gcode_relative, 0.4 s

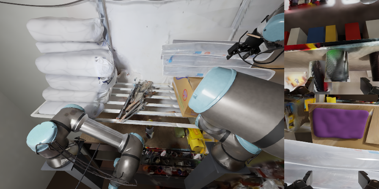R 374 -526 982, 48 -1 -88, 1 100 -1, 87. L 296 33 72, 88 -24 -41, 27 96 0, 88. Camera -254 2 1236, 76 2 -65, 2 -100 -1

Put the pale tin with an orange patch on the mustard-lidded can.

T2 G91 G1 X0.2 Y-0.5 Z0.1 A0.0 B0.0 C0.0 S87.3
